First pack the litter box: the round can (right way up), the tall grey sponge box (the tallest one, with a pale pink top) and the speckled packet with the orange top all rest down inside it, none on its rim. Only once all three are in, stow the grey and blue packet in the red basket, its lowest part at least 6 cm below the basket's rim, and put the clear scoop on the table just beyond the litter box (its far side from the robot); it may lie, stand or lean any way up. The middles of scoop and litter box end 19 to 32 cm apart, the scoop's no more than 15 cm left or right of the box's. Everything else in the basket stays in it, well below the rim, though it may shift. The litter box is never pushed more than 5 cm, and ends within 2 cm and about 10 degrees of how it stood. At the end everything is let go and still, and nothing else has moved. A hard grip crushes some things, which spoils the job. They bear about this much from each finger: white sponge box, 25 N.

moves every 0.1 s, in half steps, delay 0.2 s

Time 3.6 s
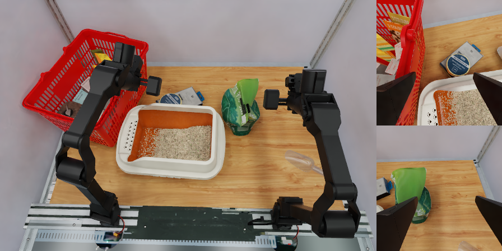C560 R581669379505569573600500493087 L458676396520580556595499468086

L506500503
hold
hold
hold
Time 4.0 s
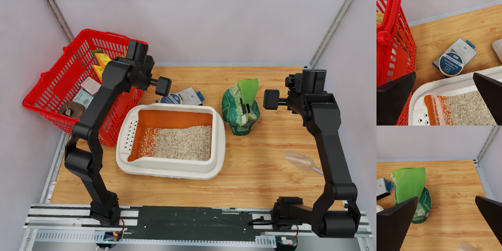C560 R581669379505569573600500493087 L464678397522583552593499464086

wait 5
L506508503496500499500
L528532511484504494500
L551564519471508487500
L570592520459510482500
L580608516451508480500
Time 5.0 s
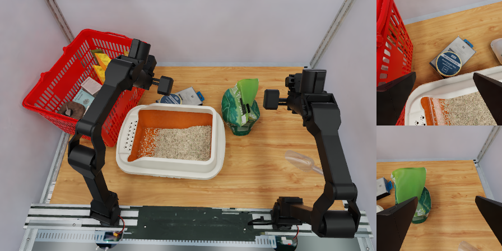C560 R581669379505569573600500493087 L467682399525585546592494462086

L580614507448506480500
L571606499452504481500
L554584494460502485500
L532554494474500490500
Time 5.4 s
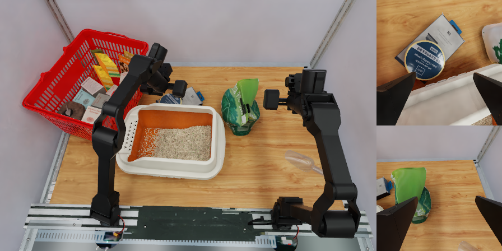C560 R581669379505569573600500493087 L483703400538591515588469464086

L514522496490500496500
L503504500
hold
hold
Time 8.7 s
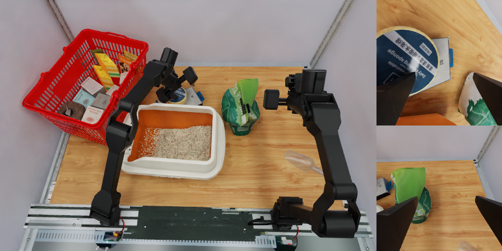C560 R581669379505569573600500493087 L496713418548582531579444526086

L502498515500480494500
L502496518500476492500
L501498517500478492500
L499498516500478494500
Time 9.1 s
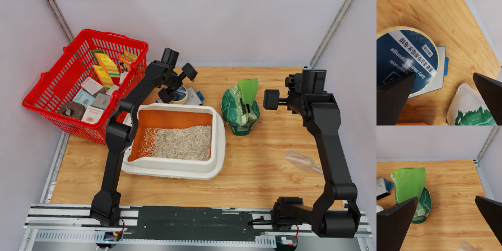C560 R581669379505569573600500493087 L497713422546580539570440539086

L501498514500478494500
L501496517500476492500
L500498508500486494500
L500498508500488497500
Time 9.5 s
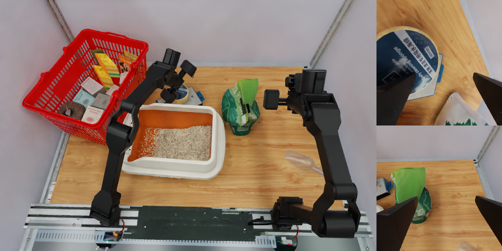C560 R581669379505569573600500493087 L498712425542578546560438550086

L500498508500486497500
L501498511500482494500
L501500511500484494500
L502498507501490496500
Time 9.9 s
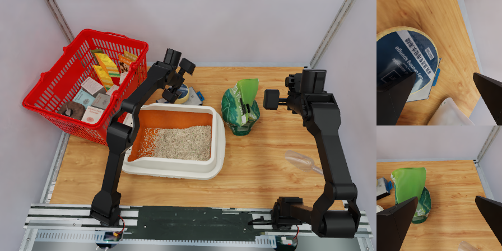C560 R581669379505569573600500493087 L497712428539577551552436556086

L500498506500488497500
L499500507498486496500
L499498510500484494500
L499500510500484494500
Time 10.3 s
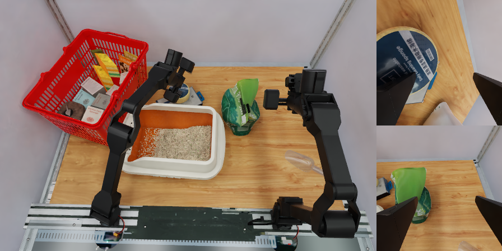C560 R581669379505569573600500493087 L498712429536576554546435560086

L500500508501488496500
L499498507501486496500
L499500507498484496500
L500498508500484494500
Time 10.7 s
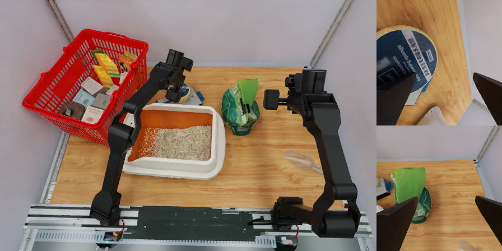C560 R581669379505569573600500493087 L497712432533574558537433564086

L499496510500484494500
L502498507500488497500
L500498503500494497500
hold
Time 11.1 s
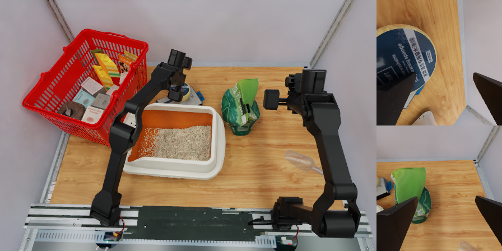C560 R581669379505569573600500493087 L497711434529573562528432568086

hold
hold
hold
L504500504503490497500
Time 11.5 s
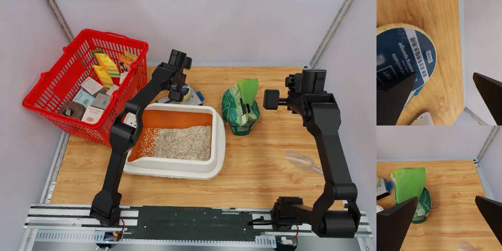C560 R581669379505569573600500493087 L497712434528573562526432569086

L509500511503478494500
L506498514502472491500
L506500514502474491500
L506500514504474490500
L505500512505472491500
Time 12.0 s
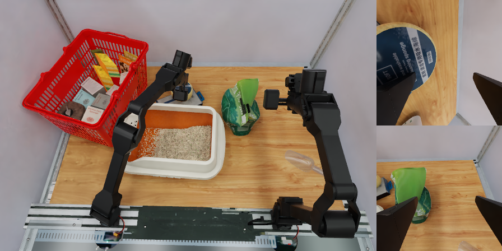C560 R581669379505569573600500493087 L499711436522571567514430570086

L503500508503484494500
hold
L497490500
L499480499
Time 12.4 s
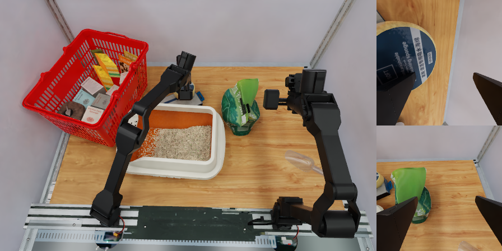C560 R581669379505569573600500493087 L500711438515568571500428569086

L498484496
L497492492
L495498490
L497498492
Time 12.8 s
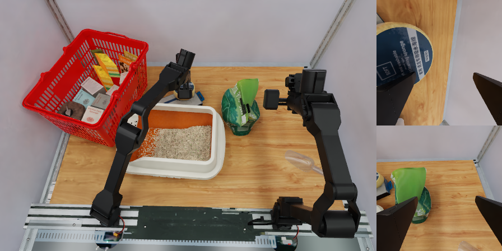C560 R581669379505569573600500493087 L499708438516569571501428569086

L497496492
L495498493
L495498493
L497500492
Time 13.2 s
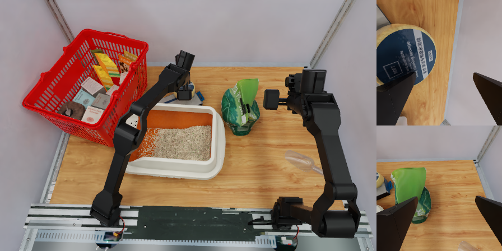C560 R581669379505569573600500493087 L499708436516569571501428569086

L497498492
L497500492
L497500492
L497500492
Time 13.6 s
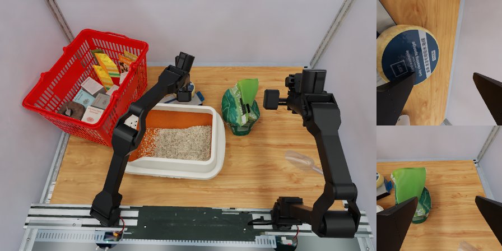C560 R581669379505569573600500493087 L499708434516569571501428569086

L497498494
L497498497
hold
hold
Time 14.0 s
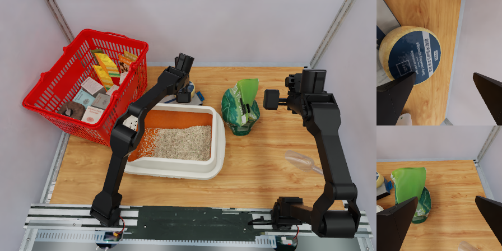C560 R581669379505569572600500493087 L498708433516569571501428569086

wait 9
L500508497
L498516493
L498518490
L498518490
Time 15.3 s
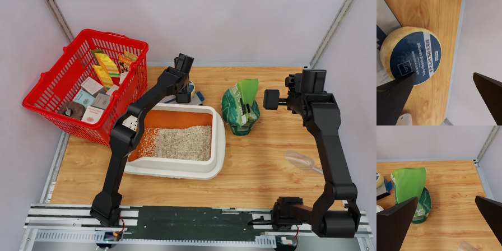C560 R581669379505569573600500493087 L498709432516568571501428569086

L500512494
hold
L496498507499496499500
L490498518500494497500
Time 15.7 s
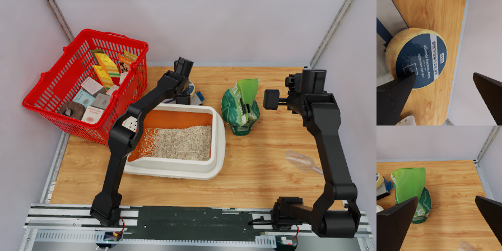C560 R581669379505569573600500493087 L498711431516568571501428569086

L494502513
L492500512501494499500
L492502515500494497500
L492500515500494497500
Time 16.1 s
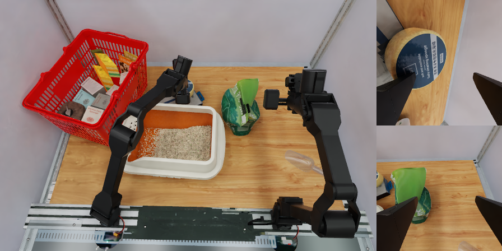C560 R581669379505569573600500493087 L496711433514568572497427569086

L491502513500494497500
L493502510501496499500
L492502512501494499500
L494498513
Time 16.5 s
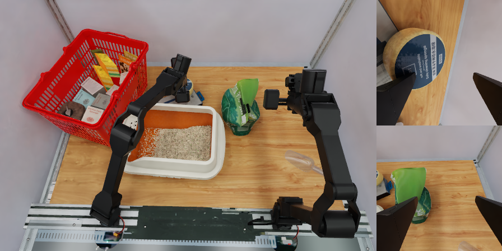C560 R581669379505569573600500493087 L495711436513567573493427568086

L496502507
hold
L500498500
L500490500
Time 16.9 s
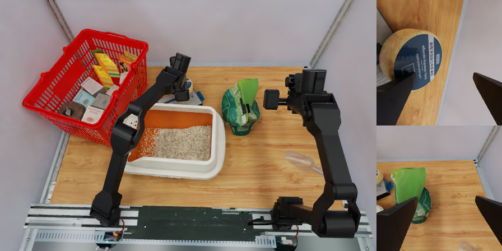C560 R581669379505569573600500493087 L494711438512567574491427568086

L500486497
L503486494
L505486488
L506488487
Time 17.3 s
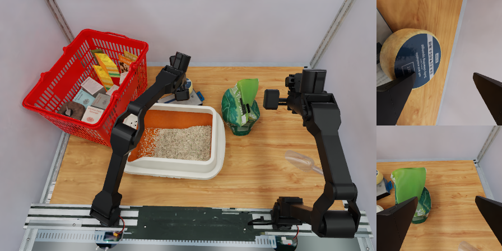C560 R581669379505569573600500493087 L494709437511567573491427568086

L502494491
hold
hold
hold
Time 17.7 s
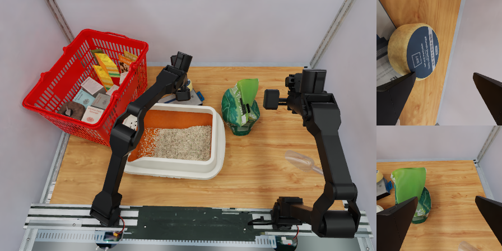C560 R581669379505569573600500493087 L495707435512567573492427568086

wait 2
L503496497
L501492496
L504494493
L507496493
L505500491
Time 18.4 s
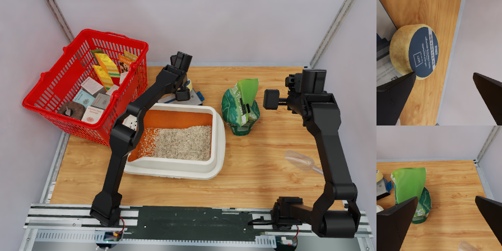C560 R581669379505569573600500493087 L495706435511567573492427568086

L508500491
L505498491
L505500491
L503500494
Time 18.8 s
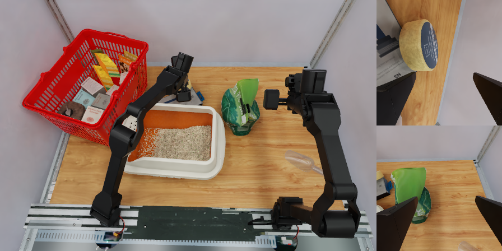C560 R581669379505569573600500493087 L496706433511567573492427568086

hold
hold
hold
hold
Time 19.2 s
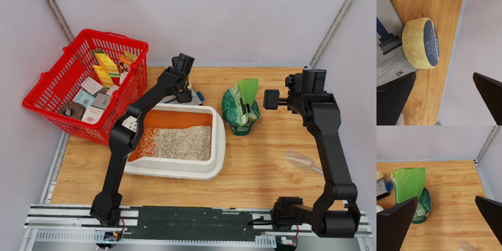C560 R581669379505569573600500493087 L496706432511567573492427568086

L494512497500494497500
L488520495500488497500
L490516496499490499500
L488516495497490500500
L487518496499488499500
L490518496500490500500
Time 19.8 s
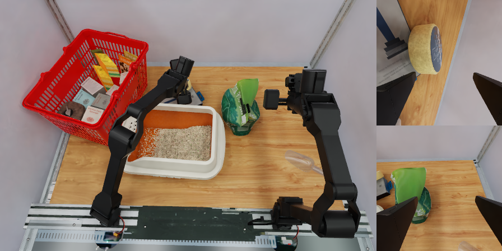C560 R581669379505569573600500493087 L494709432507567574487427568086

L490516496500490500500
L487518496499488499500
L490514496499490499500
L492516500499492499500
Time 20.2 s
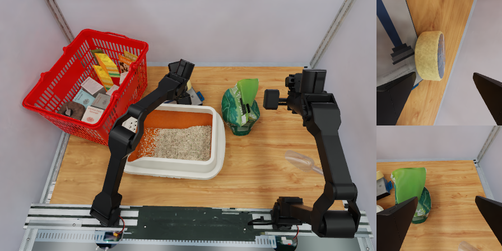C560 R581669379505569573600500493087 L492712431502568574482428567086

L492520503500492500500
L491522510500494500500
L495516517
L499510516
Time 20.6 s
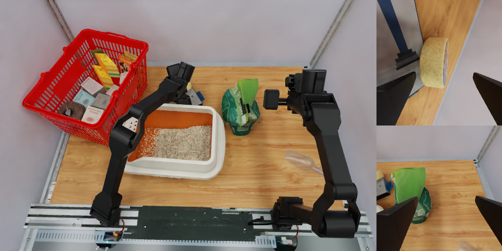C560 R581669379505569573600500493087 L490715431498568573477428566086

L499508516
L501508514
L499508513
L499506513
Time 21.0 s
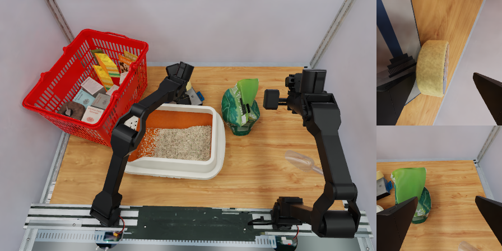C560 R581669379505569573600500493087 L489718434497568573476428565086

L499506507500500500494
L502502504500500500494
L500502500500500500488
L500502500500500500488
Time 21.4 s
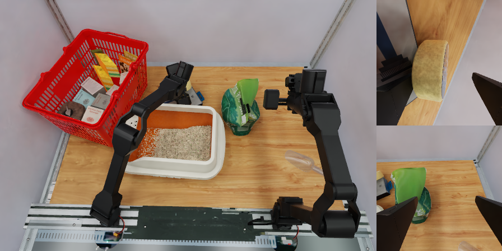C560 R581669379505569573600500493087 L489719436498568574476428565080

L500500500500500500488
L501496501500500500488
L500500500500500500494
L501500499500500500488
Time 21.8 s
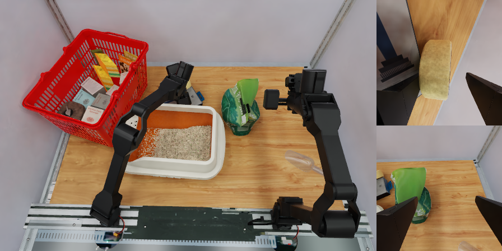C560 R581669379505569573600500493087 L489719436498568573476428565057

L497504500499500501488
L500500500500500500488
L500500500500500500488
L500502500500500500488
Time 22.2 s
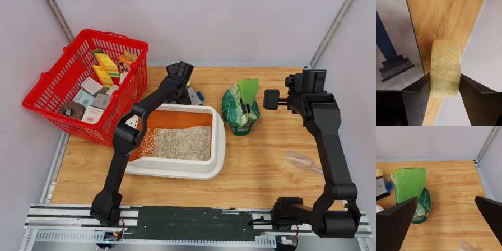C560 R581669379505569573600500493087 L489719436497568573476428566038

L500500500500500500488
L500498500500500500494
L500498500500500500488
L501498501500500500488
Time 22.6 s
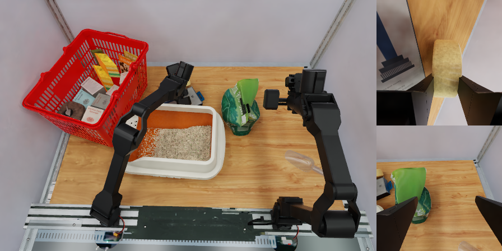C560 R581669379505569573600500493087 L489719436497568573476428566026

L500500500500500500494
L499502501500500500488
L500502500500500500494
L500498500500500500494
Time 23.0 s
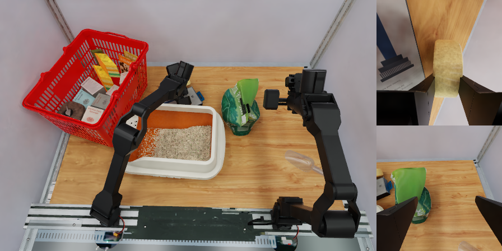C560 R581669379505569573600500493087 L489719436497568573476428566024

L500488500500500500494
L501474499500500500504
L497482500
L500482500
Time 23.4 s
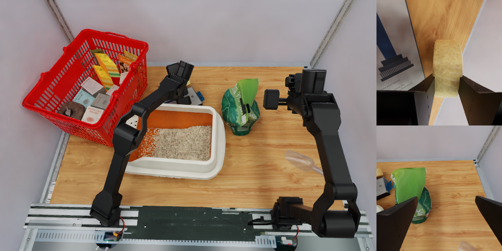C560 R581669379505569573600500493087 L489718436497568573476429566024

L500478500
L500480500
L497492500
hold
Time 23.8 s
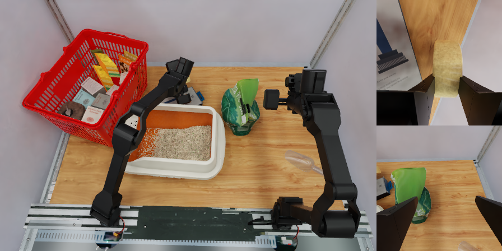C560 R581669379505569573600500493087 L489714436497568573476429566024

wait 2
L511474499504512498500
L532412494513538498500
L546358485521560497500
L539370481523552499500
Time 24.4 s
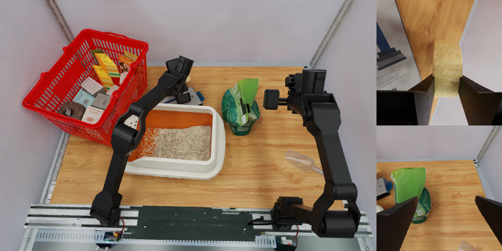C560 R581669379505569573600500493087 L491710436502567574480428566024

L518436489513524501500
L503488497
hold
hold
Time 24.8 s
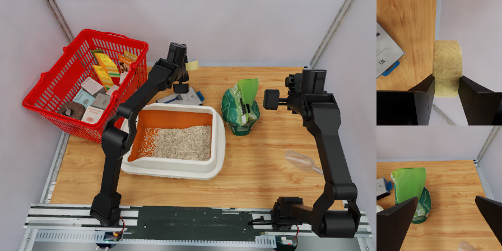C560 R581669379505569573600500493087 L497690433524558578496421561024

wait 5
L502496491499506501500
L508484467499516504500
L508468434499530510500
L506458401499542516500
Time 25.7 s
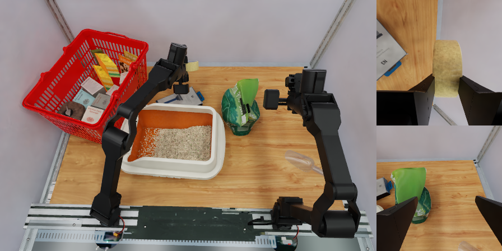C560 R581669379505569573600500493087 L497689432525559577498421561024

L505454375498552517500
L502452354501560517500
L496460343504564514500
L490470340508562512500
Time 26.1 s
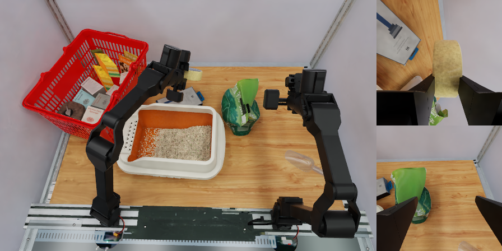C560 R581669379505569573600500493087 L499680411542563566524423559024

L486476351508558510500
L485484371507548507500
L486492399506538503500
L490498437504524501500
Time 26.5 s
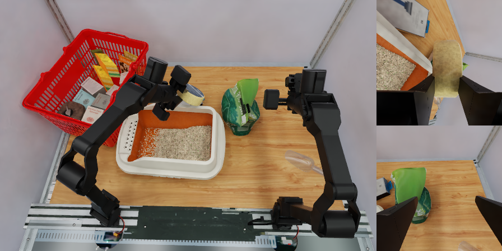C560 R581669379505569573600500493087 L497673379561564547551423539024

L497502473501510501500
L500502494
hold
hold
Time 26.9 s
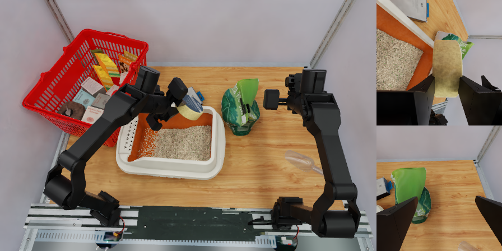C560 R581669379505569573600500493087 L496672368567563539556423529024

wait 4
L515542489498510509500
L539634457490532529500
L548708420484552545500
L533684419484548539500
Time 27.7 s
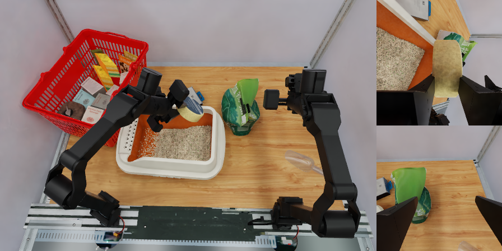C560 R581669379505569573600500493087 L497678366566567535561426528024

L512586457492524517500
L502516491
hold
hold
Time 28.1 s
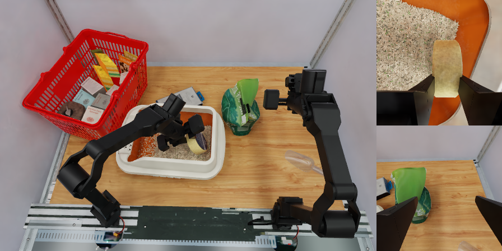C560 R581669379505569573600500493087 L502706353557581513580442515024

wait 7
L501506501
L500514500
L499520499
L500520500
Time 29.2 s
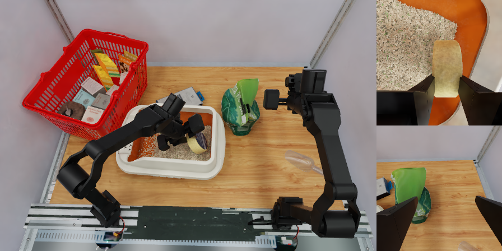C560 R581669379505569573600500493087 L502706354557581513580442515024

L501510501500500500516
L500504500500500500516
L501502499500500500509
hold
